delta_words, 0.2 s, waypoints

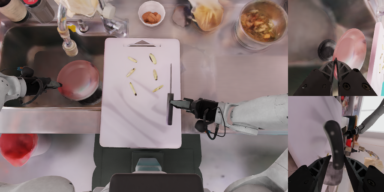R 96 776 140, -90 35 26, -36 -93 0, 37. L -373 872 239, 51 82 26, 80 -57 20, 3. Camera 861, -1 98 21, 100 1 0

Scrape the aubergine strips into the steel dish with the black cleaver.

R down 2 near 2 tipaway 0 close 37 L right 0 close 3
